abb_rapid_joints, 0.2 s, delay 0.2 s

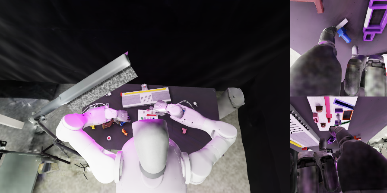R joints 78 -51 -5 106 -118 3 3, 400 -30 124, 12 26 -96, -67 -69 -27, 23, tips -43 -79 197, -42 -110 197, -26 -79 97, -5 -80 91, 14 -85 82. L joints 113 -51 -61 99 -132 -26 21, 339 220 37, 4 9 -99, 28 -96 -8, 60, tips -49 69 195, -49 140 196, -22 83 95, -3 85 90, 15 90 78. Camera 7 29 1301, 40 1 -91, 1 -100 -1
T_ROB_R: MoveAbsJ [77.7,-50.8,-5.3,106.1,-118.3,3.4,3.0], vmax, fine, tool0;
T_ROB_R: g_MoveTo 23.3;
T_ROB_R: Set_thumb [-43.1,-79.2,197.1];
T_ROB_R: Set_index [-42.0,-109.8,197.0];
T_ROB_R: Set_middle [-25.5,-78.7,97.0];
T_ROB_R: Set_ring [-4.5,-80.4,90.8];
T_ROB_R: Set_little [14.0,-84.7,81.8];
T_ROB_L: MoveAbsJ [112.9,-50.5,-61.3,98.6,-131.6,-25.8,20.6], vmax, fine, tool0;
T_ROB_L: g_MoveTo 59.8;
T_ROB_L: Set_thumb [-49.1,68.6,195.4];
T_ROB_L: Set_index [-49.2,140.2,195.7];
T_ROB_L: Set_middle [-22.2,83.3,95.4];
T_ROB_L: Set_ring [-3.1,85.0,89.7];
T_ROB_L: Set_little [15.4,89.9,78.1];

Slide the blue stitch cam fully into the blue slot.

T_ROB_R: g_MoveTo 24.1;
T_ROB_R: Set_thumb [-42.8,-79.8,196.9];
T_ROB_R: Set_index [-41.9,-109.1,196.8];
T_ROB_L: MoveAbsJ [111.8,-48.4,-62.9,97.3,-131.4,-27.5,18.7], vmax, fine, tool0;
T_ROB_L: g_MoveTo 61.7;
T_ROB_L: Set_thumb [-48.9,69.1,195.4];
T_ROB_L: Set_index [-49.0,139.7,195.7];
T_ROB_L: Set_middle [-22.2,83.3,95.3];
